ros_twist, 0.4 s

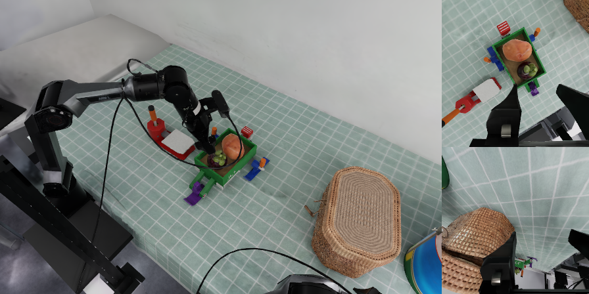R 197 -483 70, 31 43 -85, -95 20 -25, 99. L 319 18 202, 22 -15 -96, -56 -83 0, 75. Camera -67 -331 826, 49 38 -79, 61 -79 -1

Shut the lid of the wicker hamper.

right_twist: {linear: {x: 0.168, y: -0.044, z: -0.027}, angular: {x: 0.30, y: -0.11, z: -0.40}}
right_gripper: {position: 0.099}
left_twist: {linear: {x: 0.000, y: 0.000, z: 0.000}, angular: {x: 0.00, y: 0.00, z: 0.00}}
left_gripper: {position: 0.075}
